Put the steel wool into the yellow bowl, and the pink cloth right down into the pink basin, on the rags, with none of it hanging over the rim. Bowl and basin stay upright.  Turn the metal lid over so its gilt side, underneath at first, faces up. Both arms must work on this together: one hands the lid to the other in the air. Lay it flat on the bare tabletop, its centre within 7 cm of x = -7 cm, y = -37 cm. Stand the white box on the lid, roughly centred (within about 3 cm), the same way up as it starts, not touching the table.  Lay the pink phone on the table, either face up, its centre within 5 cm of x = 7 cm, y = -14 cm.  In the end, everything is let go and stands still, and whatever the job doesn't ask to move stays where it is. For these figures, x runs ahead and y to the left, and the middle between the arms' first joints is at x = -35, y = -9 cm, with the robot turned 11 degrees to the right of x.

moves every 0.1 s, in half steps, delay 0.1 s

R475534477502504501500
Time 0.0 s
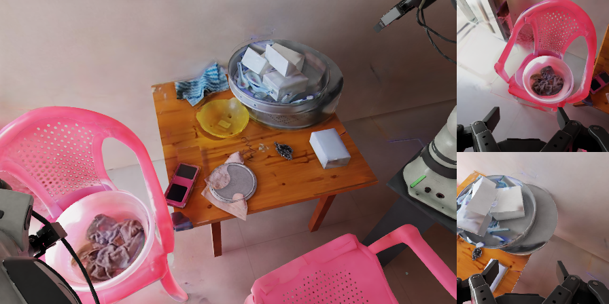C552 R609638474468588536573499568088e699592352 L413637298467587537574499567088e527592197

R453568455504506502500
R430596438507508503500
R430596438506510505500
R429594435505510504500
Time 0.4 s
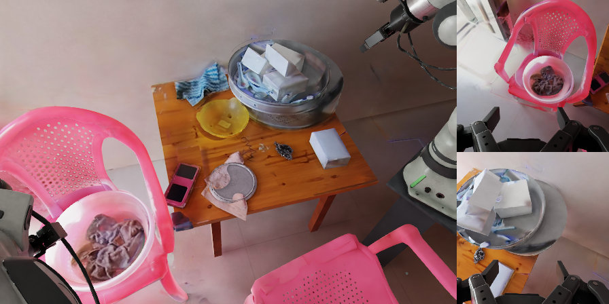C552 R600652465469587539576498565088e700594350 L413637298467587537574499567088e527592197

R450556452501508503500
R456556466505506504500
R449572458506506505500e294656295
R429618440509508504500e305674305
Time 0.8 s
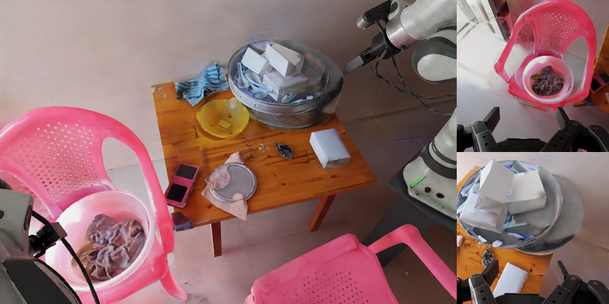C552 R590662455469586540579500561088e694595346 L413637298467587537574499567088e527592197

R406654424511512505495e347640360
R389678412510512507495e386598414
R387692406510514507500e401566444
R390698405510516507500e401552457
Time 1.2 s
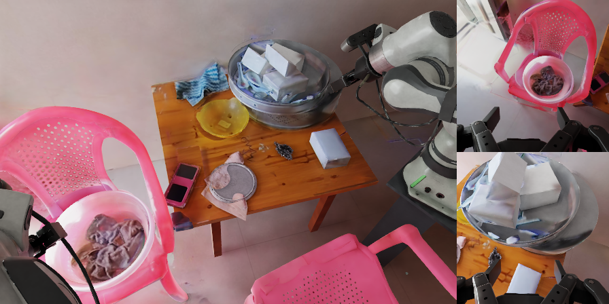C552 R579675446469584545581499558083e677609328 L413637298467587537574499567088e527592197

R391698399508516506500e399548465
R394692396506516505500e403558467
R410670406505514504500e416564471
R424638422503512504500e434566475
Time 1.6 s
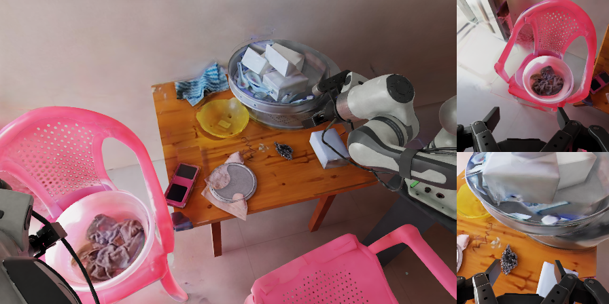C552 R562701431470581551586499552083e664616323 L413637298467587537574499567088e527592197

R455574461503506504500
R478520490
R491516487499502502500
R485520484
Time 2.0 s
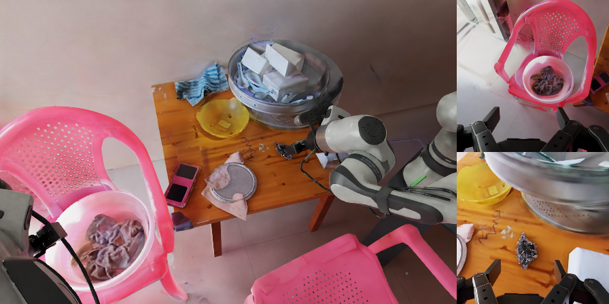C552 R554716422471579553588500548083e656625319 L413637298467587537574499567088e527592197

R490514493
R496504500
hold
hold
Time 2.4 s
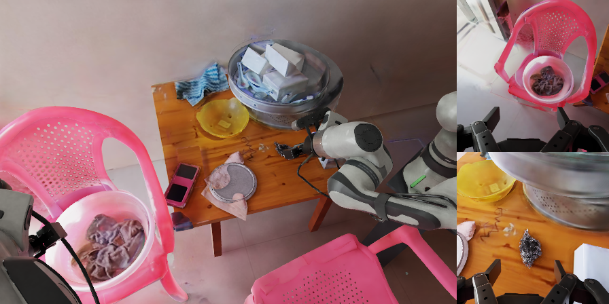C552 R552718421471579554588500547083e655627319 L413637298467587537574499567088e527592197

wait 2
R491528520500500500495
R480554537500500500495
R471568551502500501495
R470562545
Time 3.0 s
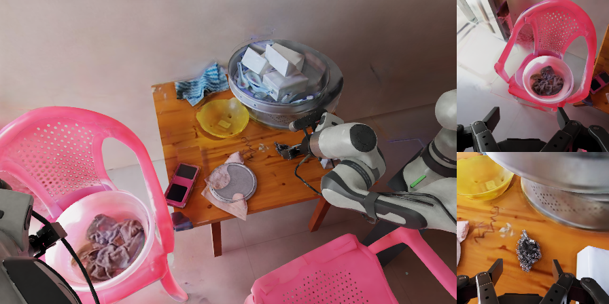C552 R551724425471579554588500547078e649630319 L413637298467587537574499567088e527592197

R478548527
R485540522
R490524515500500500460
R497512507500500500460
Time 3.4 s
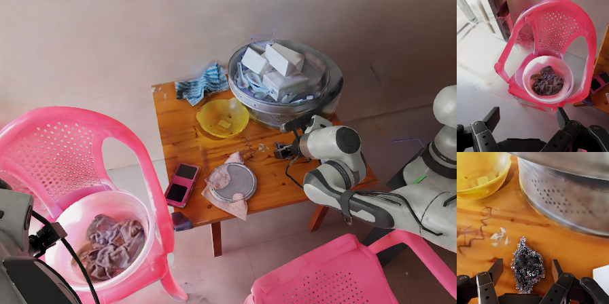C552 R547733431471579554588500547077e638639320 L413637298467587537574499567088e527592197

R498500499500500500460
R502500496500500500460
R503500499500500500460
R502500501500500500460
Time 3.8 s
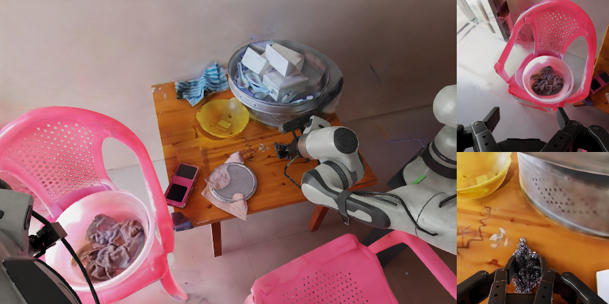C552 R546734432471579555588500547041e637640320 L413637298467587537574499567088e527592197

R500500500500500500462
R500500500500500500462
R481482489498484490462
R462466477497468479490
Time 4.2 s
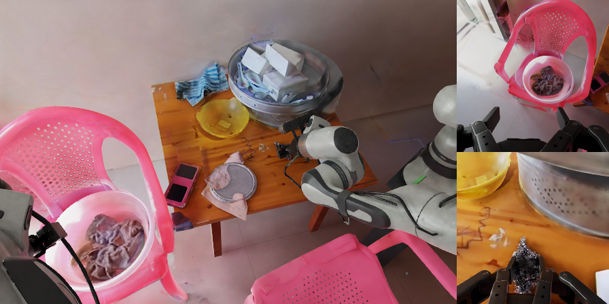C552 R546734432471579554587498549039e636639320 L413637298467587537574499567088e527592197

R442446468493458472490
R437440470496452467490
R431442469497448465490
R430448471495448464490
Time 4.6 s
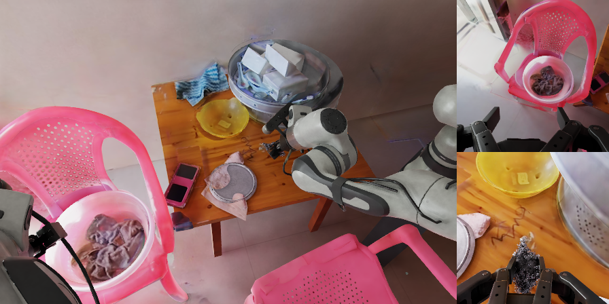C552 R534723426472586543565483575039e633632323 L413637298467587537574499567088e527592197

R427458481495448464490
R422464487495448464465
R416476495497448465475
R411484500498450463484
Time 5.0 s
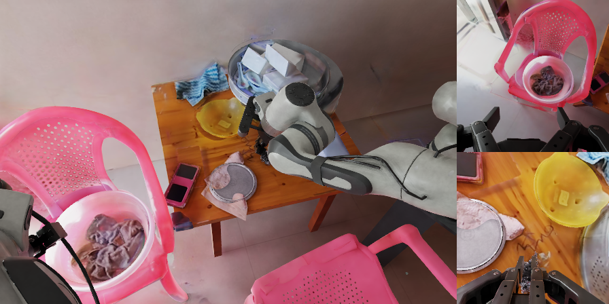C552 R519714421481593531525474593011e623624329 L413637298467587537574499567088e527592197

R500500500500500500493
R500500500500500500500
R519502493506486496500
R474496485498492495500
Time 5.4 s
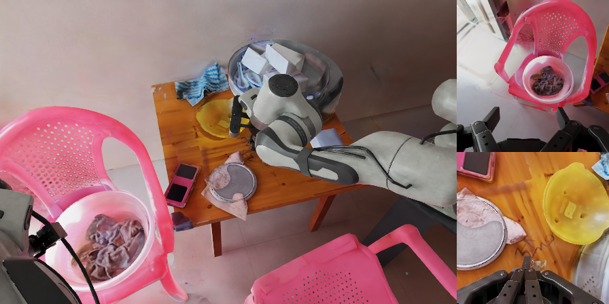C552 R516713423484594530512472595000e617622333 L413637298467587537574499567088e527592197

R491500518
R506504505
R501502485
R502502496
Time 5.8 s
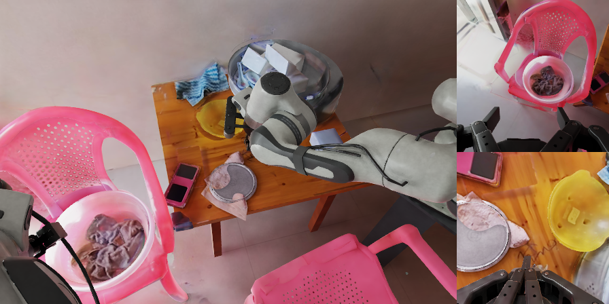C552 R512712421485595529508472596000e615622334 L413637298467587537574499567088e527592197

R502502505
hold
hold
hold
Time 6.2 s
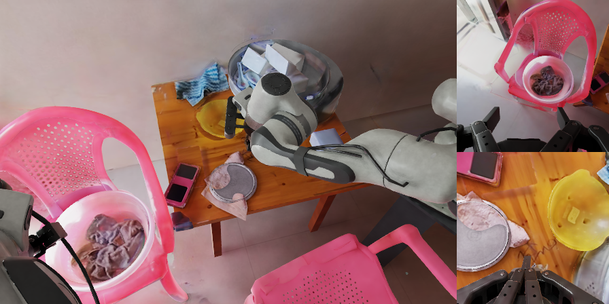C552 R512712422485595529509472596000e616622334 L413637298467587537574499567088e527592197

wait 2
R516508499501512512514
R534514498501526525514
R558520499504534537532
R565520493504538542522
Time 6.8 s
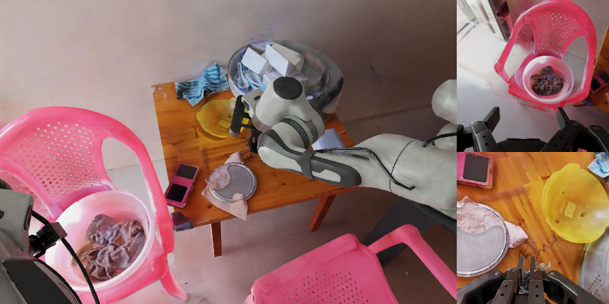C552 R516714422478593531524474594014e620623331 L413637298467587537574499567088e527592197

R565520498505540545540
R561520498503540544533
R556520498503538541540
R555518497502536537532
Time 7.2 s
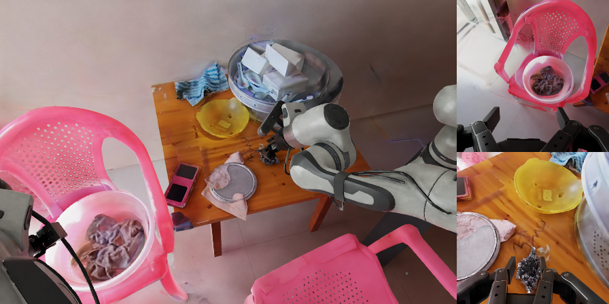C552 R529718421461582542557485581046e636628322 L413637298467587537574499567088e527592197

R543514498503528530532
R534512498504522524523
R521508501501516516517
R514506502499512511508
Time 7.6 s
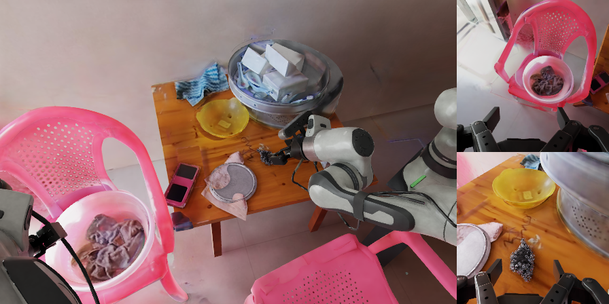C552 R538721421454572552573497568082e646634319 L413637298467587537574499567088e527592197

R504502500499504506500
hold
hold
hold
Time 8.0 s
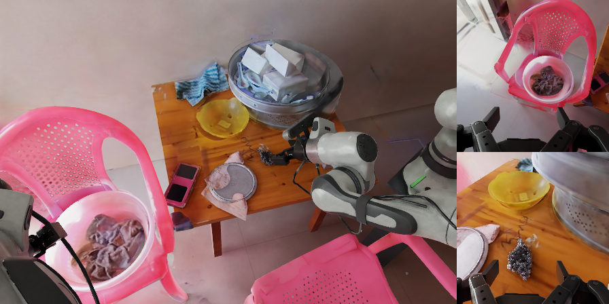C552 R539721421453570553575500566088e647635318 L413637298467587537574499567088e527592197

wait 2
R487516498489502490495
R473532496480502482495
R461538503478504481491
R460536510481502484495
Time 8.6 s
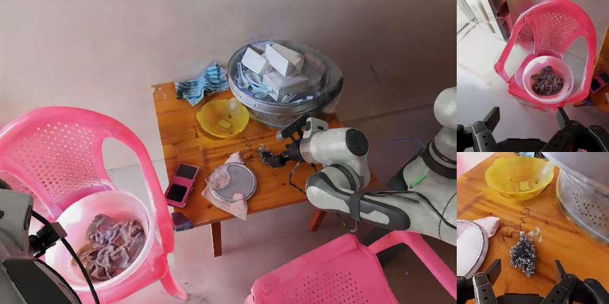C552 R536726420459578547576500565082e641632320 L413637298467587537574499567088e527592197

R476540508491500491500
R483534507
R488530512
R487530514
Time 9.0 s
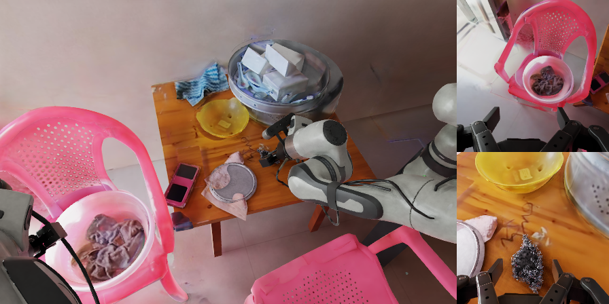C552 R531733422464583542576500564078e630632323 L413637298467587537574499567088e527592197

R489516510500500500460
R494504504498500499460
R497498496500498500460
R500498496500498500460
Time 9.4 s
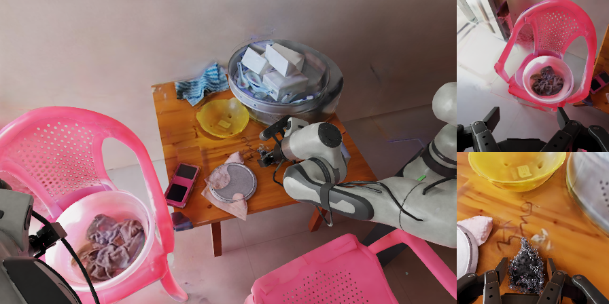C552 R530736424464583543577500564059e627636324 L413637298467587537574499567088e527592197

R501500498500500500460
R501502498498500499460
R499504497498500499463
R499504497498500499463
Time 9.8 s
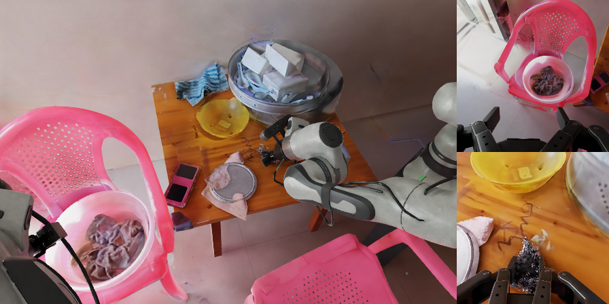C552 R530735424464583543576500565037e628636324 L413637298467587537574499567088e527592197

R499504497498500499463
R499504497
R486484493499484488490
R471464491500468478490
R453438491499456471490
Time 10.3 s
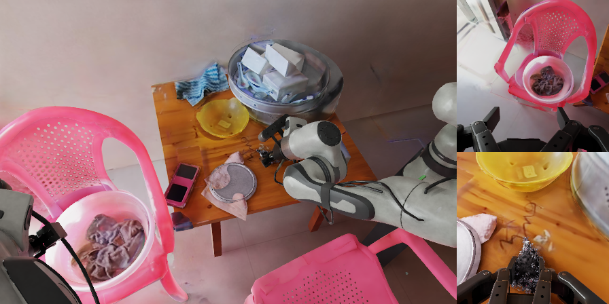C552 R528734423465584541571495570037e627634324 L413637298467587537574499567088e527592197

R450430494498450466490
R444434496498448463490
R444440497499448464490
R438452508499448464490
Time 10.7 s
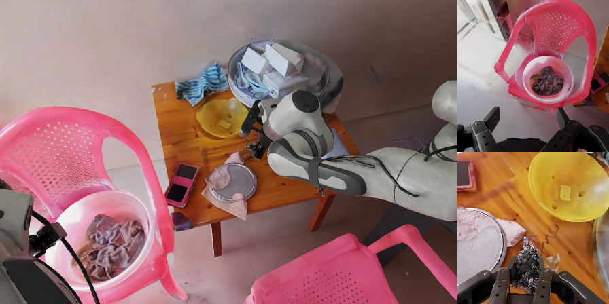C552 R518720421474592529537482591037e620625330 L413637298467587537574499567088e527592197

R435460511499448464490
R428476525499448464490
R425486535501448465490
R430498549501448465490
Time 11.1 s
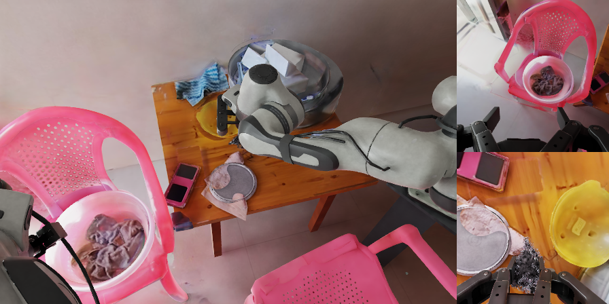C552 R505713425489597521494478597037e606621342 L413637298467587537574499567088e527592197

R434502555501448465490
R444500566499448464490
R451500574499448464490
R461502581501448465490
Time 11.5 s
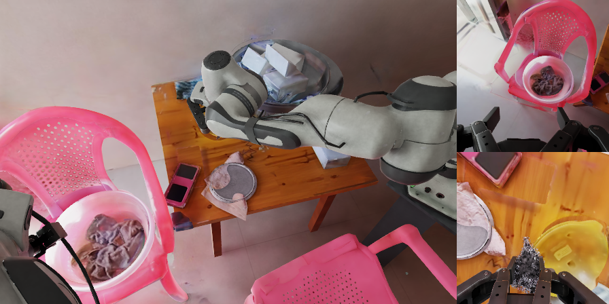C552 R494714435504598520457483589037e591625358 L413637298467587537574499567088e527592197

R467508584501446465490
R478526574500458471490
R485540564501470479490
R499556544501484489490
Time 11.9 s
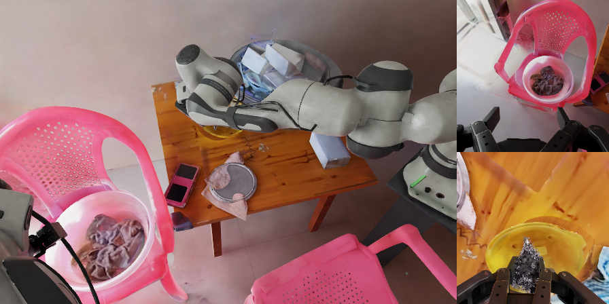C552 R488718453520595525424499565037e581634381 L413637298467587537574499567088e527592197

R506564525502494496490
R508552515
R507540514
R504518506
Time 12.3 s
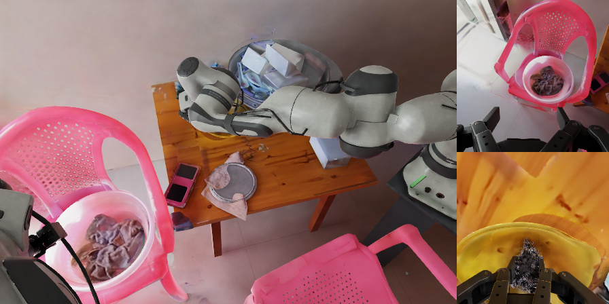C552 R490729458522594527421501562037e579641386 L413637298467587537574499567088e527592197

R503516504
R499512502
R498510499
R498510499
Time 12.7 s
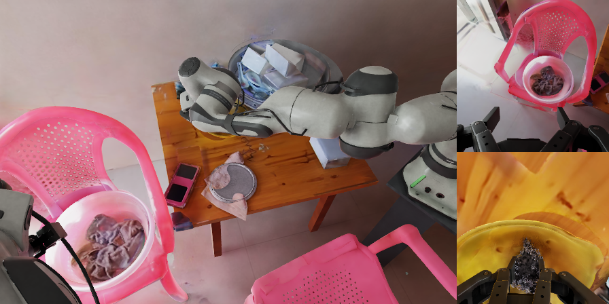C552 R490730459522594527421501562037e579641386 L413637298467587537574499567088e527592197

R498510499
R498510499
R498510499
R498510499500500500520
R498510499500500500520
R498510499500500500520
R496504503501500503513
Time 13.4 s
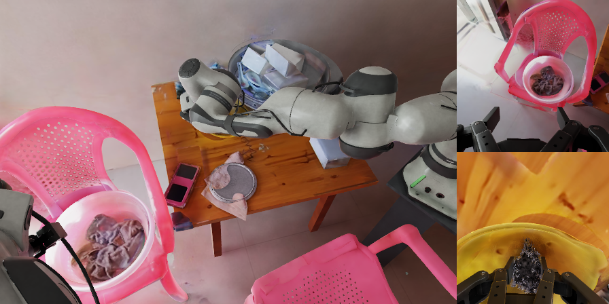C552 R491732458523594526421502562048e579641386 L413637298467587537574499567088e527592197

R487464494498500508500
R485436484497500512500
R481416451492500521493
R480418426490502526493
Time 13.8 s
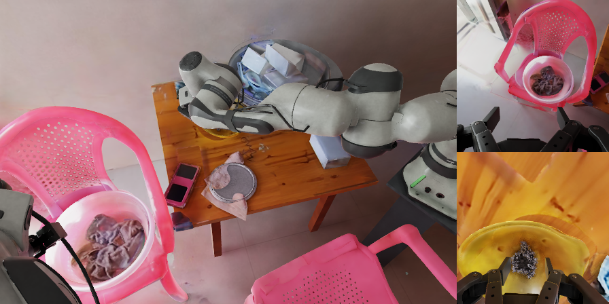C552 R487723456516596524422497562056e580636382 L413637298467587537574499567088e527592197

R487462398492502525476
R492498383493502523481
R493524384496502522468
R494520391493502523478
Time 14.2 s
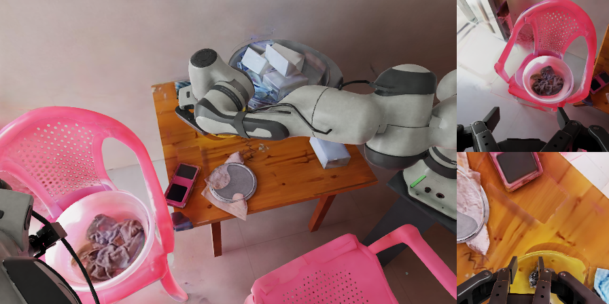C552 R483717434499598518424488564032e587626367 L413637298467587537574499567088e527592197

R496510412493502519477
R496510429495500515487
R498510453497500510486
R498506466497500507493
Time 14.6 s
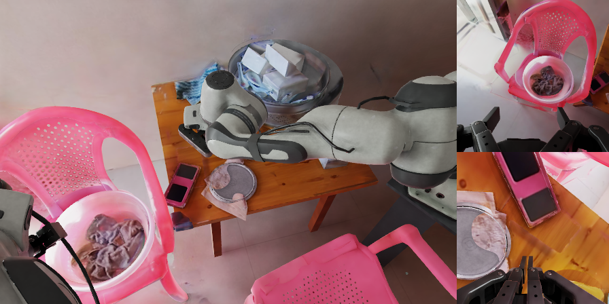C552 R482720416487598514426481565005e594623356 L413637298467587537574499567088e527592197

R502500487
hold
hold
hold
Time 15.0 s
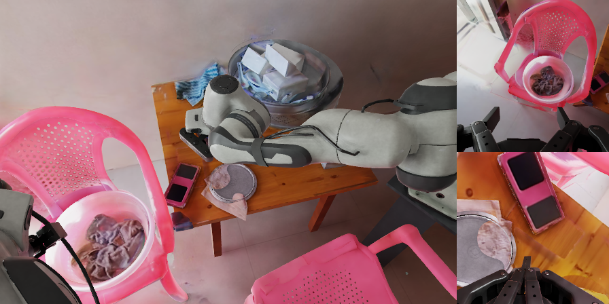C552 R482720413485598513427480565000e595622354 L413637298467587537574499567088e527592197

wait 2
R499524502500502500500
R498548504
R496560505503502499500
R495550502
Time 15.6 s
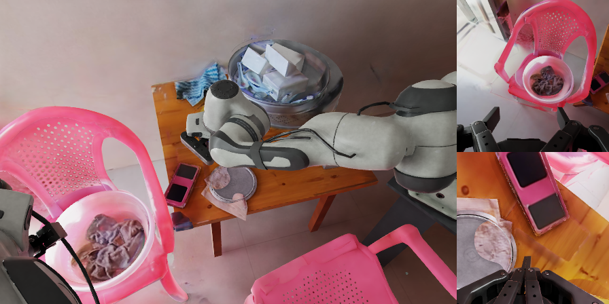C552 R482726414485598513427480566000e594624354 L413637298467587537574499567088e527592197

R495536497
R497534501
R504522497
R510508489
